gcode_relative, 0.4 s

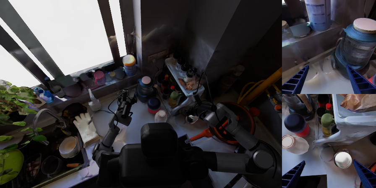R 349 -309 311, 57 17 -81, 30 -95 1, 103. L 542 127 214, 90 -18 -39, -19 -98 0, 82. Camera -88 41 1352, 48 0 -88, -5 -100 -2

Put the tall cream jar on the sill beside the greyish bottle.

T2 G91 G1 X-46.5 Y-35.8 Z-4.7 A-0.2 B-1.8 C-8.4 S83.0
